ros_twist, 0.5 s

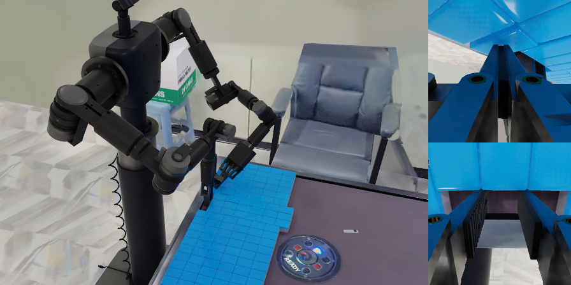R 351 -113 31, -1 -1 -100, 4 -100 1, 27. L 356 -31 45, -44 -66 -61, 82 -57 1, 0. Camera 872 -1473 1293, -28 78 -56, 94 34 0

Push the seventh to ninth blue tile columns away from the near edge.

right_twist: {linear: {x: 0.038, y: 0.002, z: 0.000}, angular: {x: 0.00, y: 0.00, z: 0.00}}
right_gripper: {position: 0.029}
left_twist: {linear: {x: 0.000, y: 0.000, z: 0.000}, angular: {x: 0.00, y: 0.00, z: 0.00}}
left_gripper: {position: 0.000}
